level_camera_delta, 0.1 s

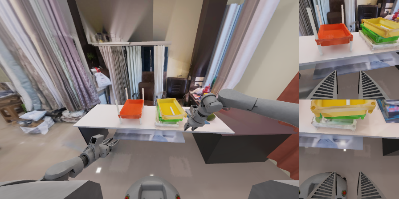R 314 526 489, 0 94 34, 100 0 0, 52. L -265 567 423, 22 50 84, 97 0 -26, 51. Base. Camera 822, 0 46 89, 100 0 0

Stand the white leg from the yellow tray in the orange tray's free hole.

R500500500 L500500500500500500501 B510500500
